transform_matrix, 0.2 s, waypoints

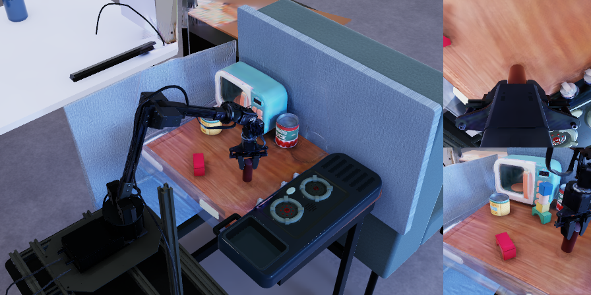R 351 -62 78, -2 0 -100, 82 -58 -1, 27. Camera -359 -791 1058, 48 56 -67, 76 -65 -1
matrix: 0.578 0.816 -0.016 0.351 0.816 -0.578 -0.004 -0.062 -0.013 -0.011 -1.000 0.078; gripper: 0.027

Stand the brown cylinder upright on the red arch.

matrix: 0.579 0.815 0.000 0.351 0.815 -0.579 -0.003 -0.059 -0.002 0.002 -1.000 0.081; gripper: 0.000
